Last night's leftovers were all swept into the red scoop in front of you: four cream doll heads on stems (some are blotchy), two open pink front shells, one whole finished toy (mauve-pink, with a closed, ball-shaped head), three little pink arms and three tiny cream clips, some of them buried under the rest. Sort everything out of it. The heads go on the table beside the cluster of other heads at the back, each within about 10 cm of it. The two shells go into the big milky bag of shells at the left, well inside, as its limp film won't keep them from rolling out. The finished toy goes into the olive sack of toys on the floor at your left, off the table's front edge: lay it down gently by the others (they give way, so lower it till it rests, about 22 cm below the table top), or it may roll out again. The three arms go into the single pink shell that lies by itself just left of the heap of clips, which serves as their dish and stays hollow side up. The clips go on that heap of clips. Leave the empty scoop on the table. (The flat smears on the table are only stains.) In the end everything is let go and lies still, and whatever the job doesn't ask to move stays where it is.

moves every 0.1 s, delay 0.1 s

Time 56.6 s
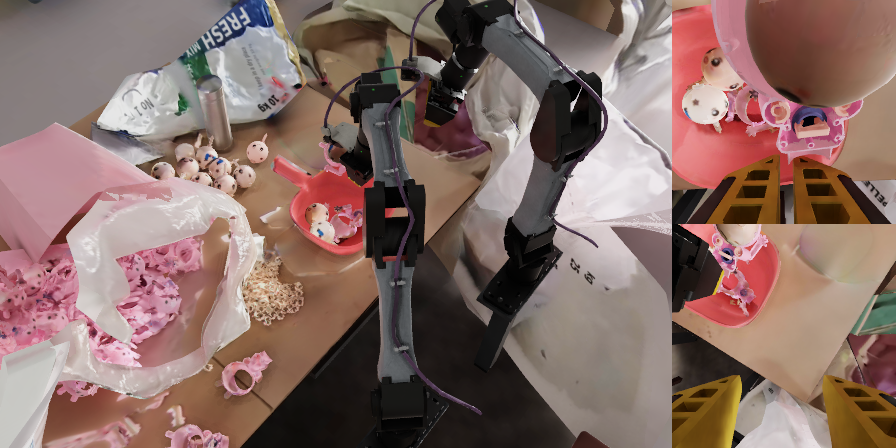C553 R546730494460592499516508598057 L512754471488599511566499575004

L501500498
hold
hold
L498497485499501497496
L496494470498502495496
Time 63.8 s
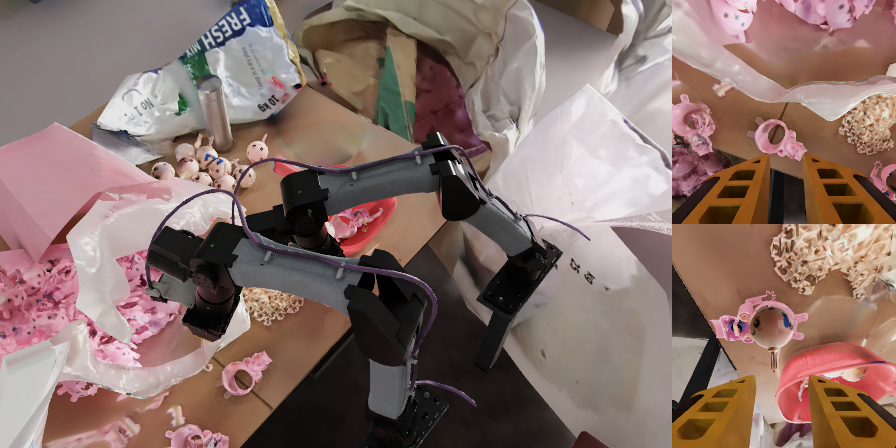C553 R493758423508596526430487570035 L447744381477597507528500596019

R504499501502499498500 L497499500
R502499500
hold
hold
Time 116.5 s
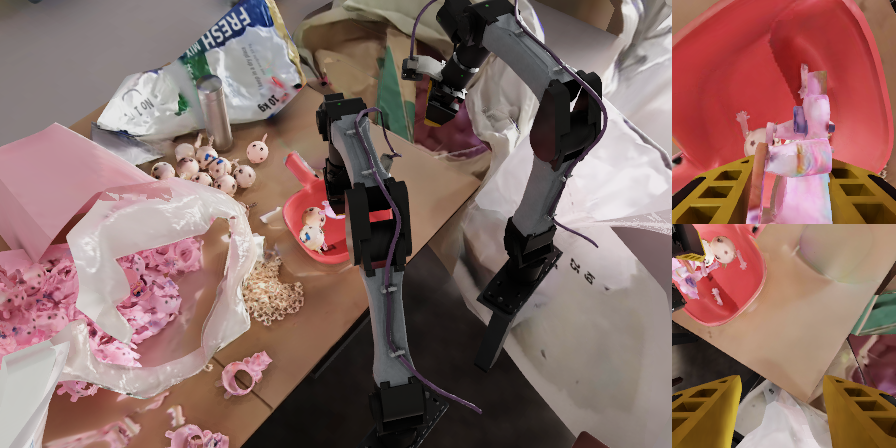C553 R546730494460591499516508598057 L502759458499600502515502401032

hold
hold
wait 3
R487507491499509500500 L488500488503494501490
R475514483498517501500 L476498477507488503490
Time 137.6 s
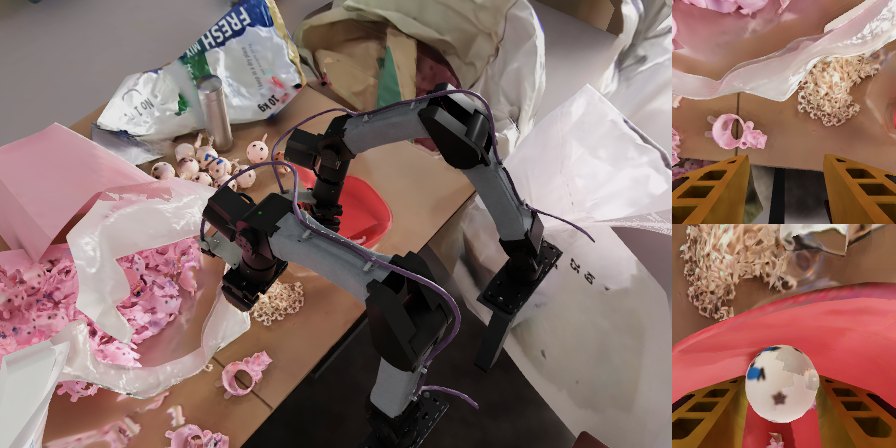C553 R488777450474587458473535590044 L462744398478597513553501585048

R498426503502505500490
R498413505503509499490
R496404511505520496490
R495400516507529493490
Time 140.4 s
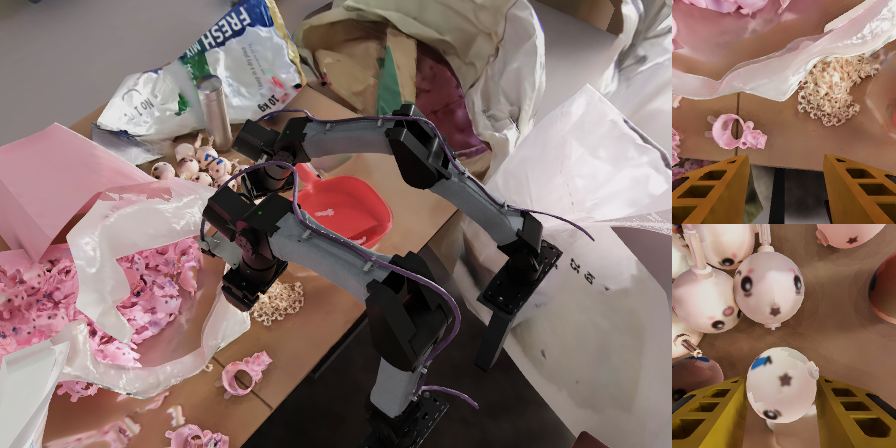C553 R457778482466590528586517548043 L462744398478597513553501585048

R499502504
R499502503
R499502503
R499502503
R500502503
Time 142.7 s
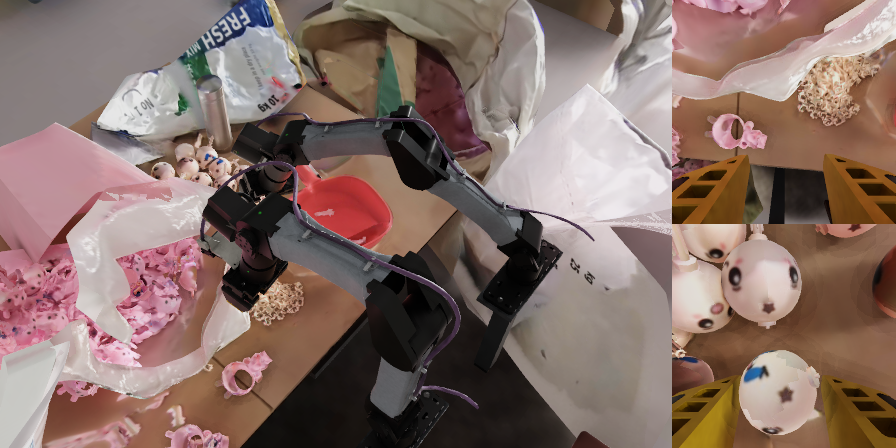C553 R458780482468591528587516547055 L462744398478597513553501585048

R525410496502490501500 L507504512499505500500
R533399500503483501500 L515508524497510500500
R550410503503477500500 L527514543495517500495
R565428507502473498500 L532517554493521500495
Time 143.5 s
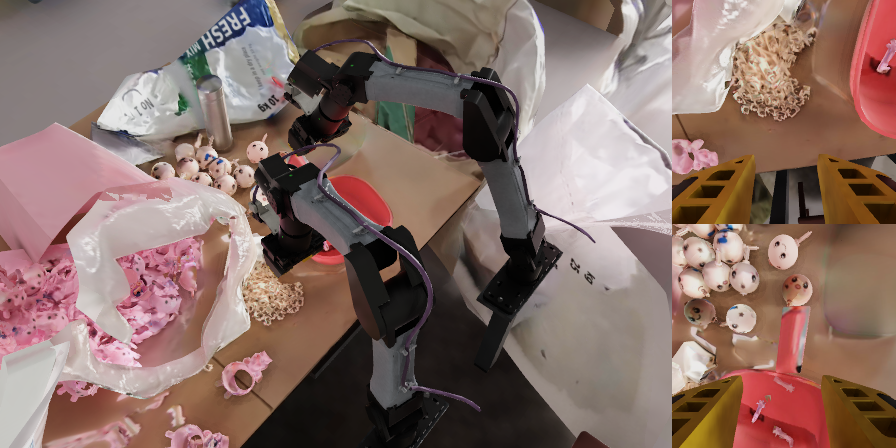C553 R489745488465591521571511570055 L480754420488599507579505561039

R576477501502466500500 L529509566498521504495
R577475500502466500500 L530511565498520503500
R578477498501466500500 L527517560499518503500
R579480495500465499500 L524523552498517503500
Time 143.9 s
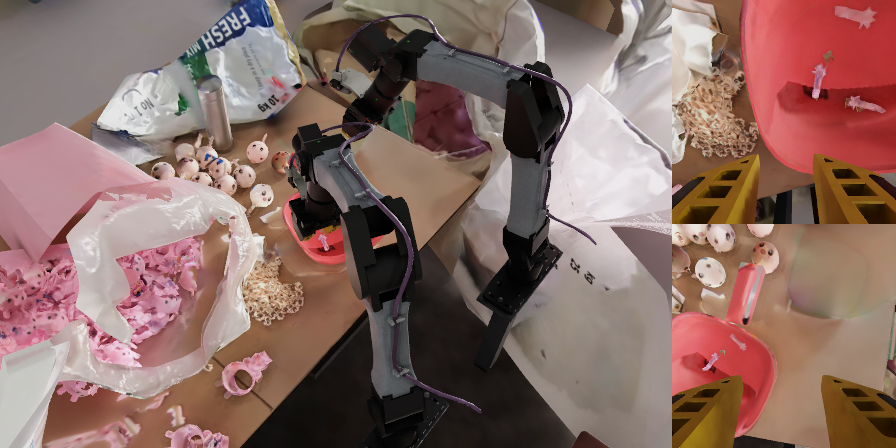C553 R514739495463592515553508584055 L491759442488599508591508542033

R574482491499466499500 L511529533498511503500
R568483486498467499500 L500532521500506503500
R550484481498471501500 L493526512502503503500
R534481480498475503500 L491523511503502503500
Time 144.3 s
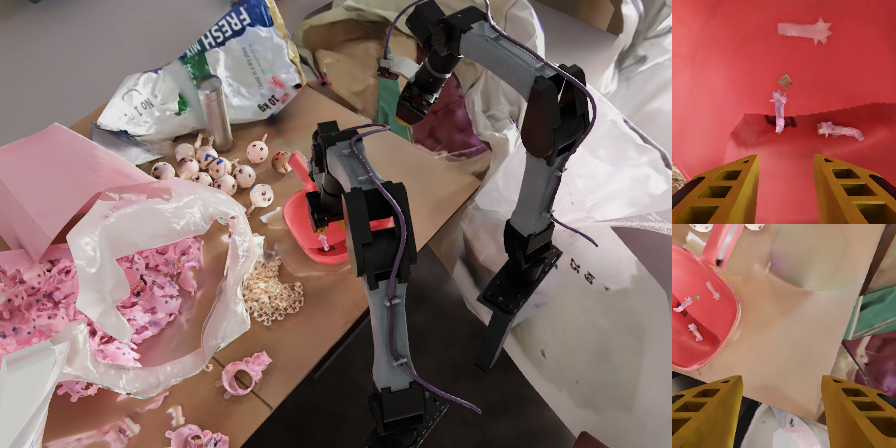C553 R538735500464593507534506594055 L496769451490599504594509532033

R516480480499481505500 L492516509503502503500
R505481481500486505500 L494510508502502503500
R500485482499490505500 L494505506502501503500
R499486484499493505500 L494504505501501503500
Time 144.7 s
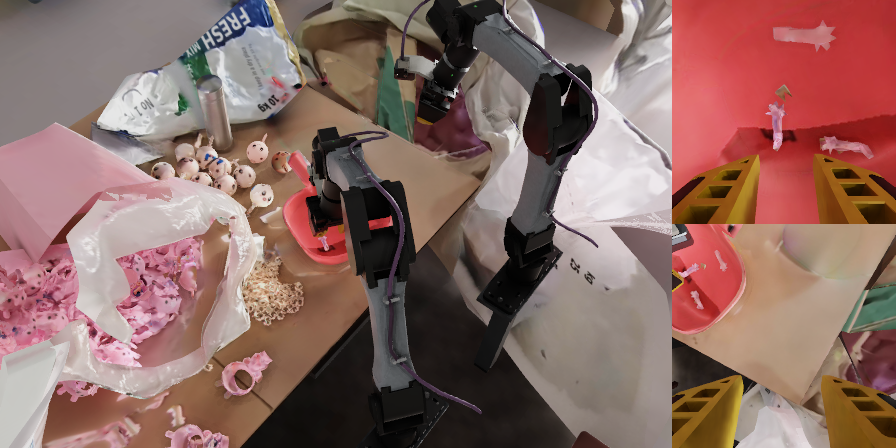C553 R544733499464593502521506598055 L496773452489599506595509531033

R499486486499495505500 L495504504
R499487487499496505500 L495504504
R499488489500497505500 L496503503
R500491492500498504500 L497501503
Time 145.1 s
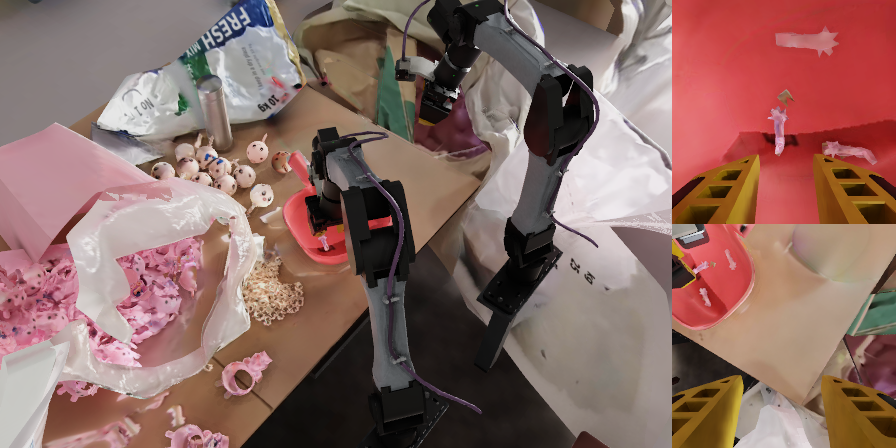C553 R544732497462593499516507598055 L495774453488599506595510530033

R500495496 L498499502
L499499502
R500502501
R500502502
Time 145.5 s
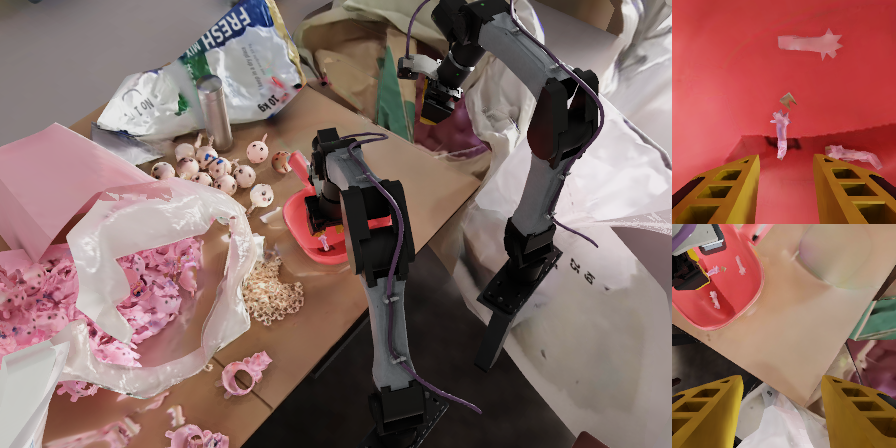C553 R544729495459591499515508599055 L495775453487599506595511530033

R500502502
R500502502
R500502502
R500502502
R500502502
R500502501
R500502501
R500502501 L497505499501500499492
R500502501 L495512498501501499492
R500502501 L495517497
R500502501 L496521495
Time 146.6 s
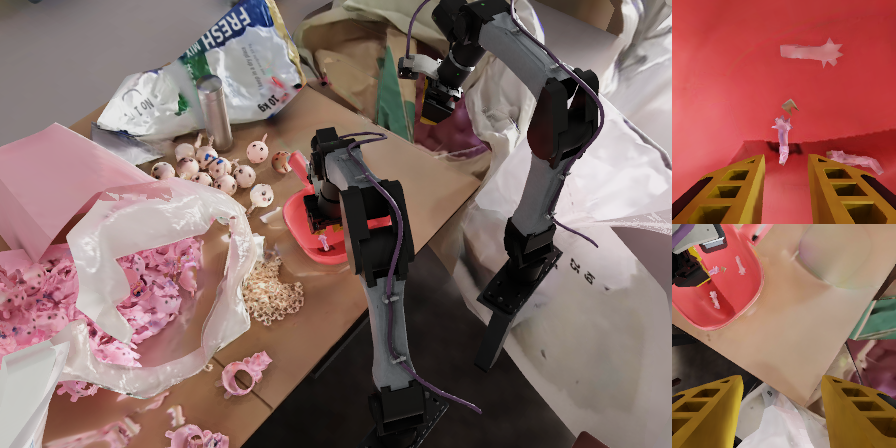C553 R544729495459591499515508599055 L493775454486599508595511530026

R500502501 L499522495
R500502501 L500522496
R500502501 L500521496
R500502501 L499521496
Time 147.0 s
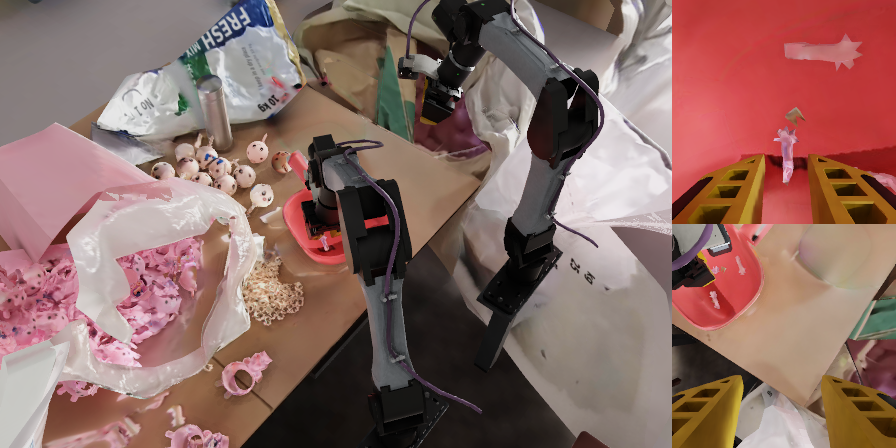C553 R544729495459591499515508599055 L492780454486599508595511529026

R500502501 L500516495
L501512495
L501508494
L502507494
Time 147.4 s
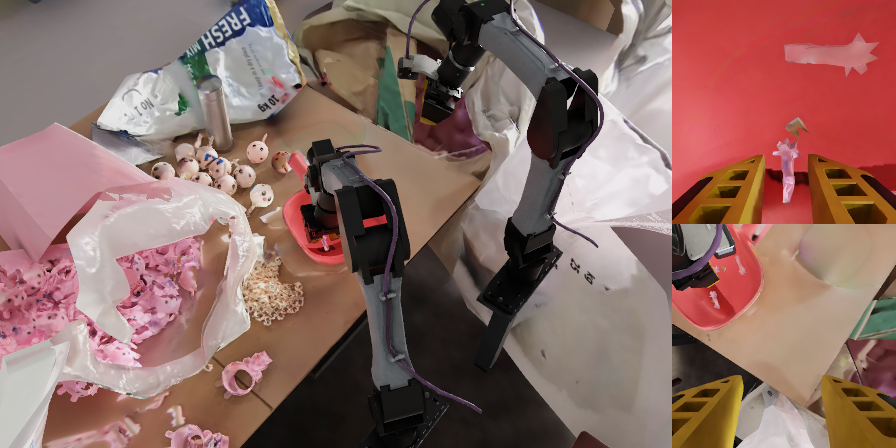C553 R544730495459591499515508599055 L492783454486599508595511529026

L502507493
L502507493
L502506494498500499474
L501503496499500499474
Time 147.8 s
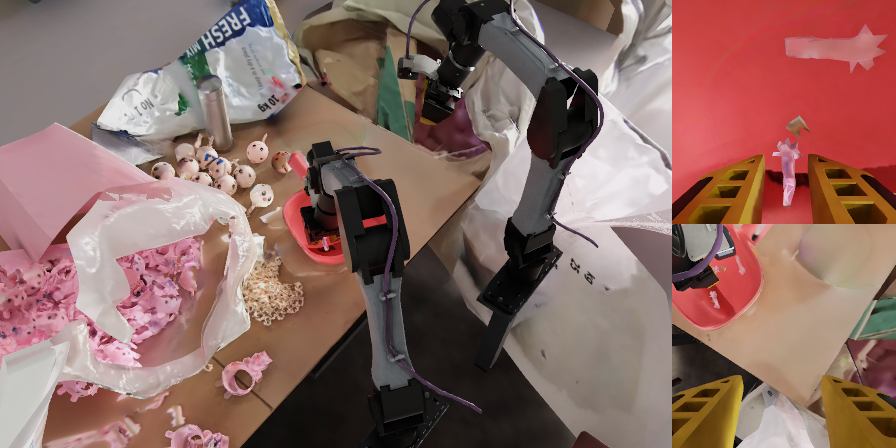C553 R544730495459591499515508599055 L492784454486599508595511529017

L501502497499500499492
L501502497499500499492
L500502497499500500492
L500502497
L500502497
L500502497
L500502497
L500502497
L500502497
L500502497
L500502497
L501502497
L500502497
L500502497
L500502497
L500502497
L502491496
L503479495
L503460495
L503440496
L501421494501499500492
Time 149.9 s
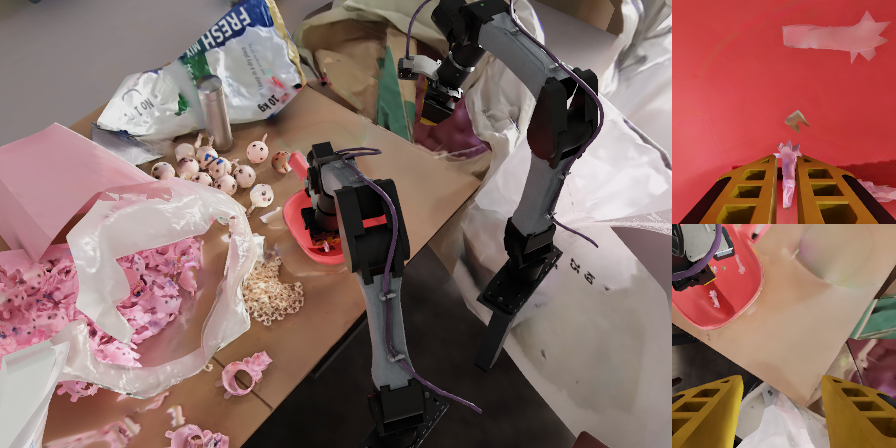C553 R544730495460591498515508599055 L493783452487599505595511529009

L497408493504498501492
L487418467504495500492
L477436444502492500492
L470459425500490499492
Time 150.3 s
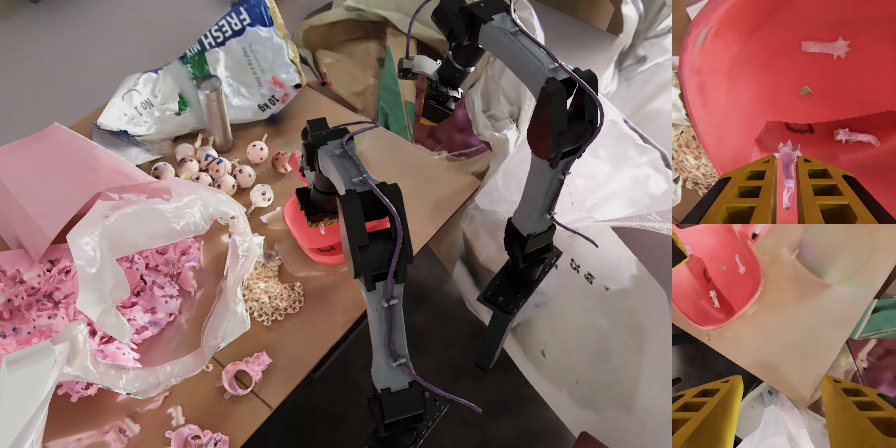C553 R544730495460591498515508599055 L489764449486599507594511532009

L469475421499489499492
L471482425501491499492
L471483432503492499492
L469482436505493501492
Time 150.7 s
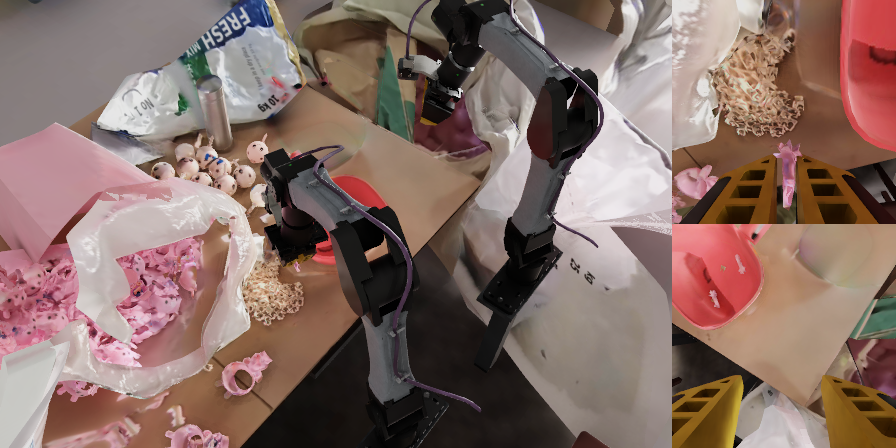C553 R544730495460591498515508599055 L478760421489599499588511546009

L467483439506493502492
L467489440506495502492
L466495441505496503492
L466502442505497503492
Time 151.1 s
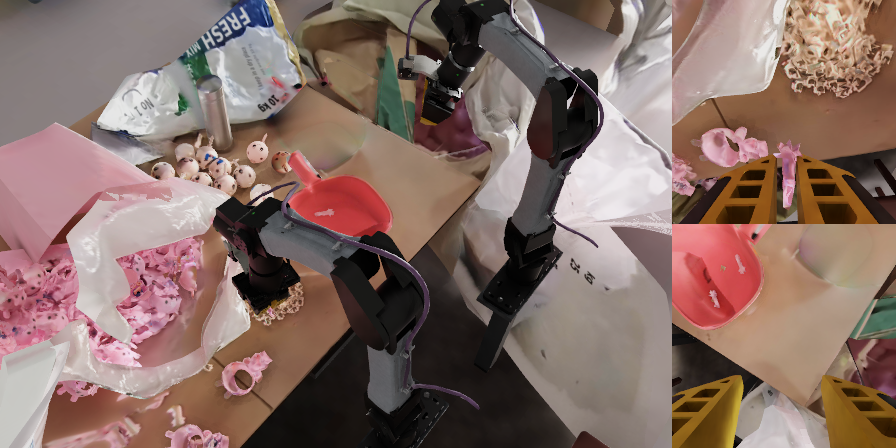C553 R544730495460591498515508599055 L466761396491600497581509558009

L466507444505498504492
L470510456505500505492
L473511468505502506492
L480511489505504506492
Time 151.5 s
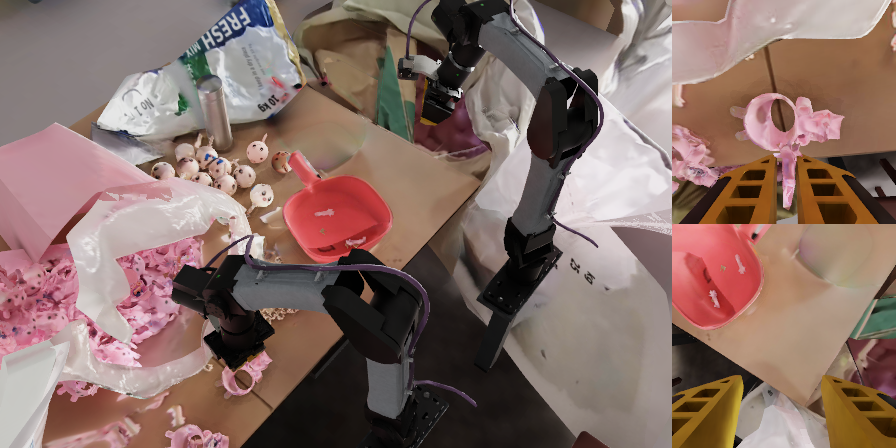C553 R544730495460591498515508599055 L458768374494600496575507565009

L486513502505505506492
L490512508504504505492
L492510509504503504492
L491507509504502504492
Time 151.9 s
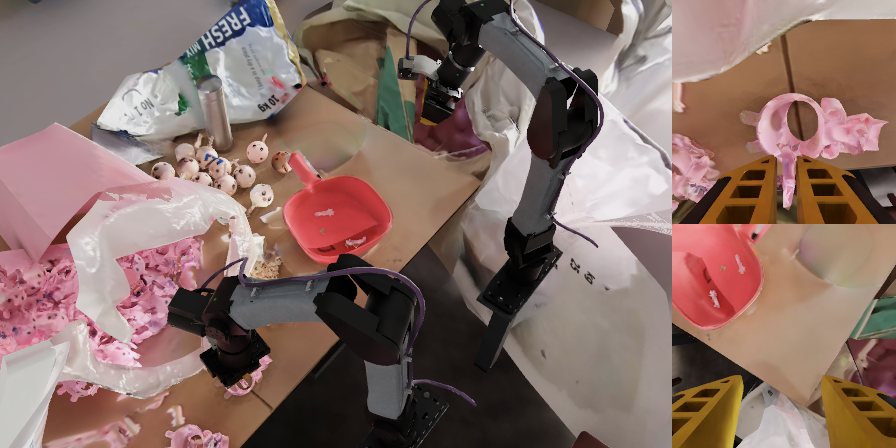C553 R544730495460591498515508599055 L456774371492600497577508563009

L491506509504501504492
L493507508503501503492
L493507507503501503492
L494503507503501502492
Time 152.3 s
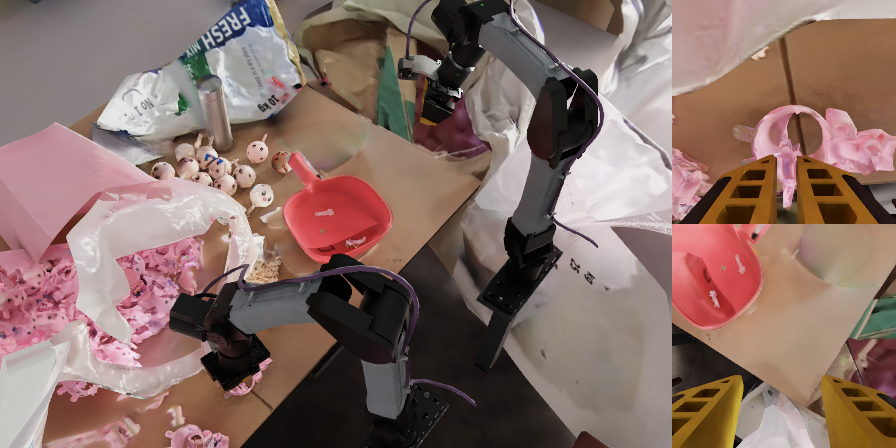C553 R544730495460591498515508599055 L455778371491600498577508563009

L494498507503501502492
L494495507503501503492
L494494507503500503492
L495494507503500502492
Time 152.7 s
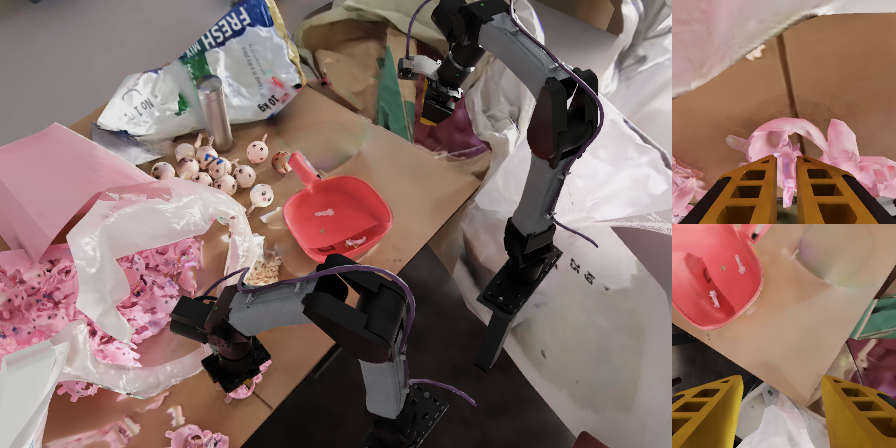C553 R544730495460591498515508599055 L455779371491600498578508562009

L495494507503500502492
L496494506502500502492
L495494505
L495494504
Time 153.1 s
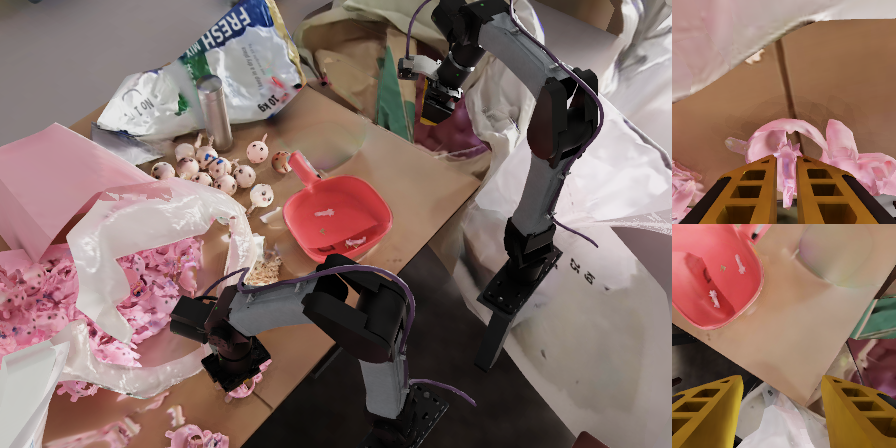C553 R544730495460591498515508599055 L455779372491600499578508563009

L495494503
L495495503
L497496502
L498497501
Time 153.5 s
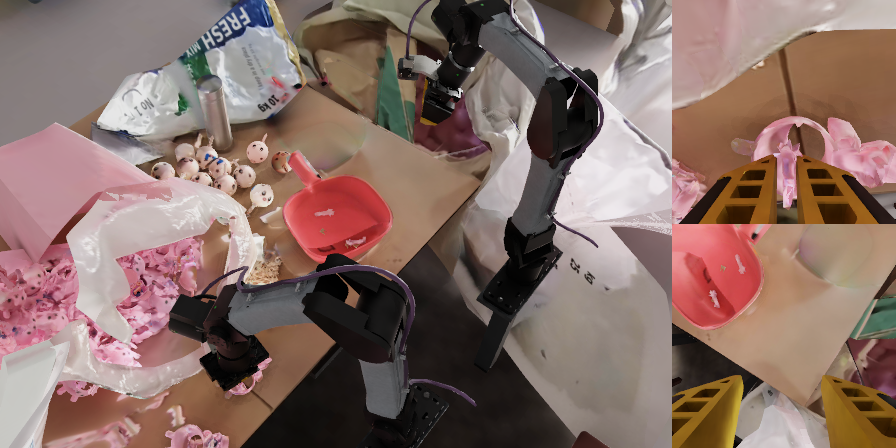C553 R544730495460591498515508599055 L454779372490599500578508563009

L499498501
L499498501
L499498501
hold
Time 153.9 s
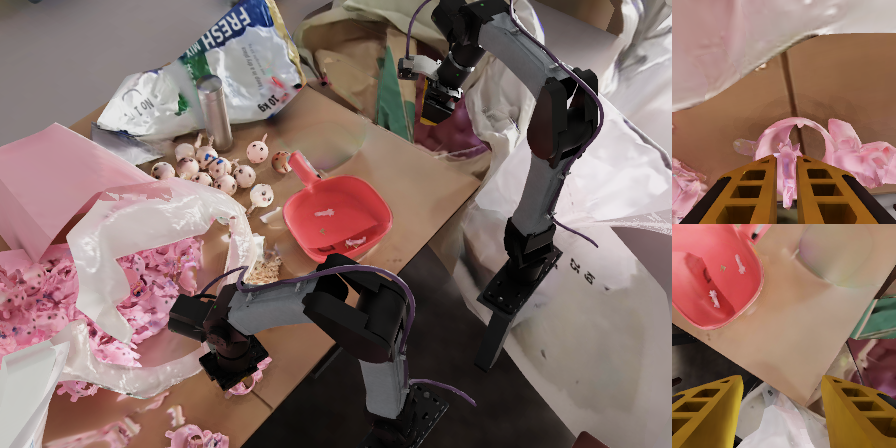C553 R544730495460591498515508599055 L454779372490599500577508563009

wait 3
L500499500500501500514
L500499500500501500511
L500499500500500500508
hold
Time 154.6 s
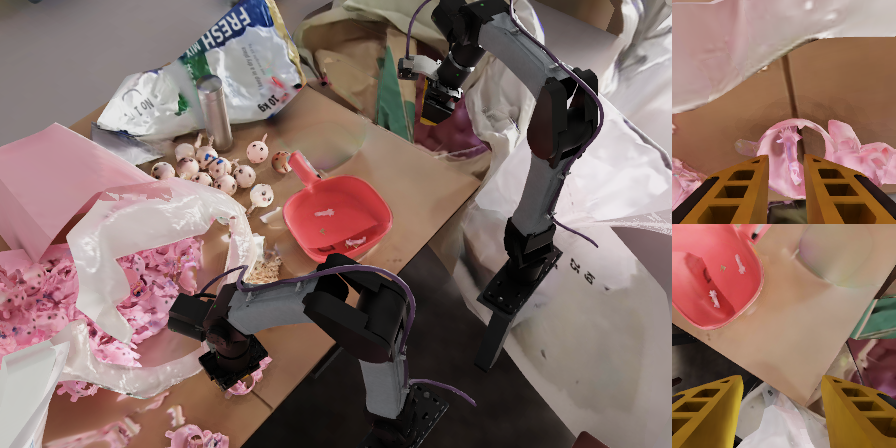C553 R544730495460591498515508599055 L454778372489599500577508563020

hold
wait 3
L502484501
L504468502
L517461523505492502500
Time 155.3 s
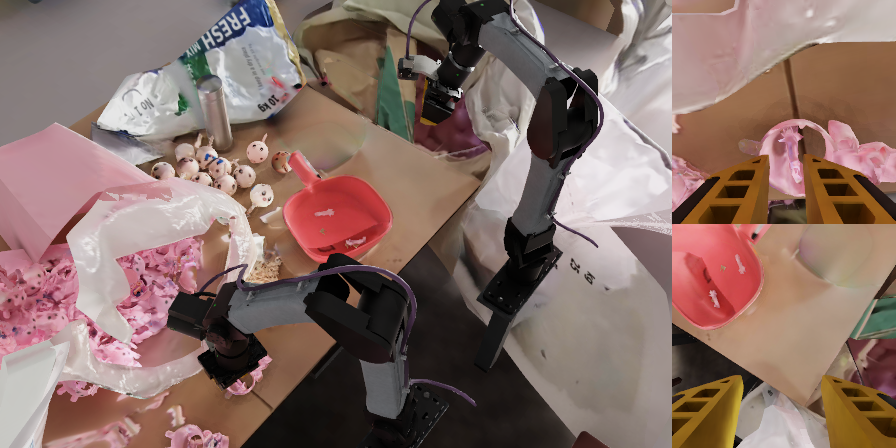C553 R544730495460591498515508599055 L453776373488599501577509563019

L532464541509484502500
L548475556511477500500
L551483560513471499500
L551492559514466497500
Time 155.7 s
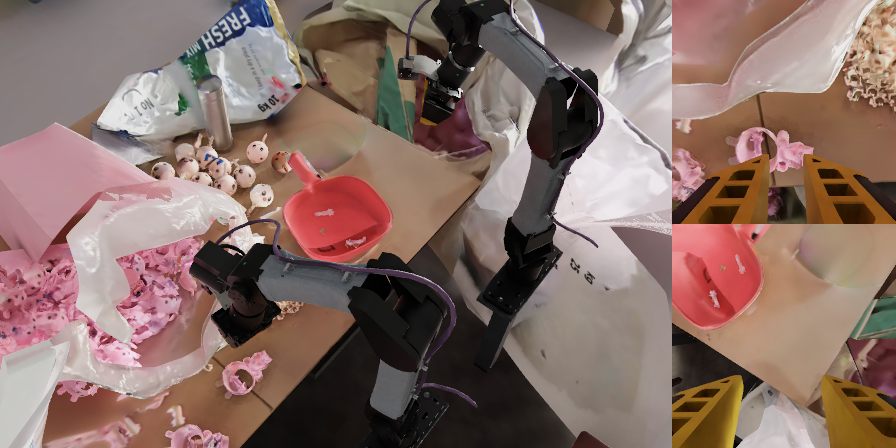C553 R544730495460591498515508599055 L459761390477597511571509570019

L548497557515463497500
L545503556515462497500
L539506558515461499500
L533506561516460501504
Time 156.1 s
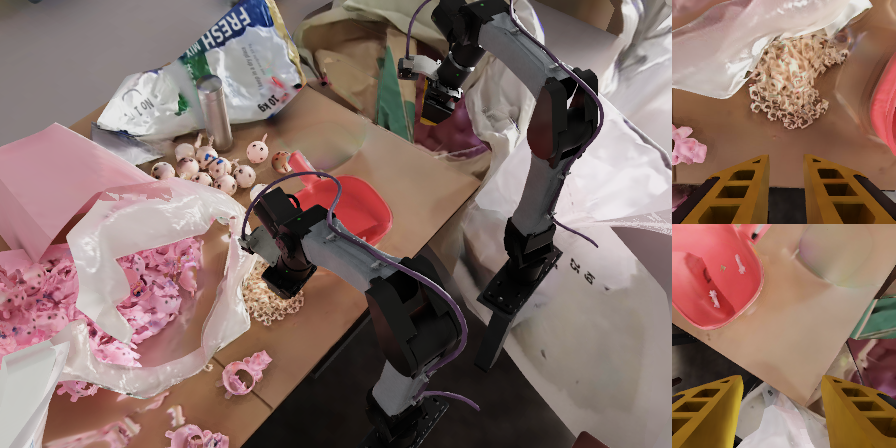C553 R544730495460591498515508599055 L478757413477595522553494585019

L528508565517459502500
L524507569517461503500
L522504572518463504500
L522502572518466504500
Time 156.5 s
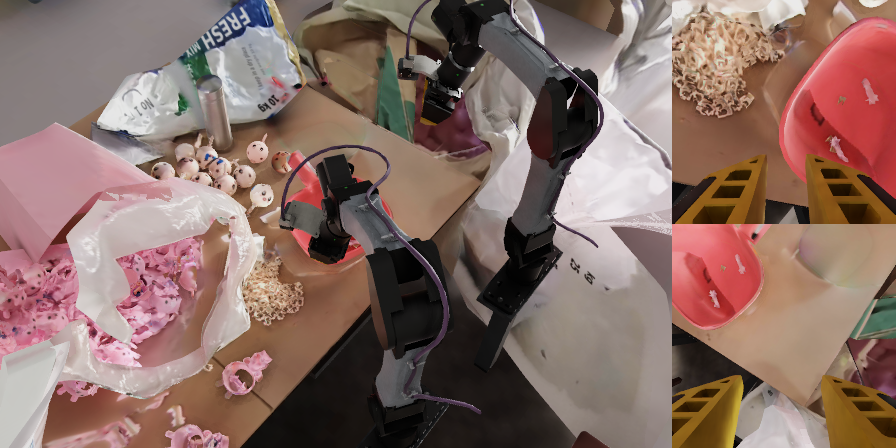C553 R544730495460591498515508599055 L494758435471592528527480594023

L523503572517468504500
L511516566514472504500
L498530560511475504500
L479543541506481504500
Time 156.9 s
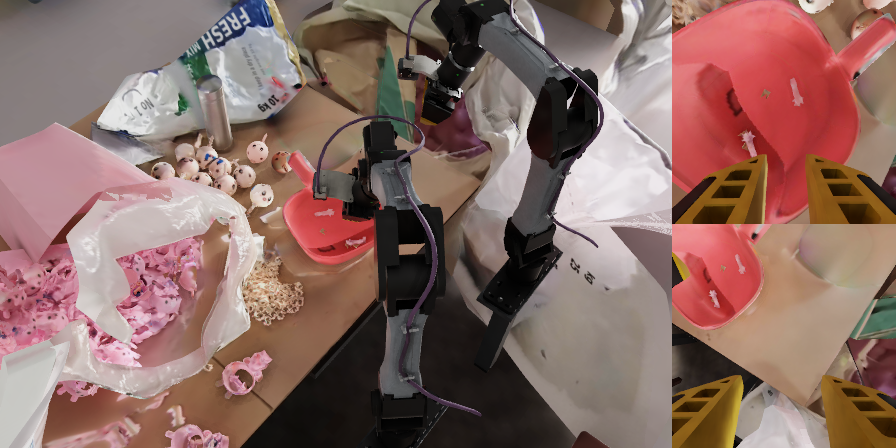C553 R544730495460591498515508599055 L505758459464586536506464593023

L469549528503487505500
L468542517501491505500
L467534513501493505500
L474523508501494505500
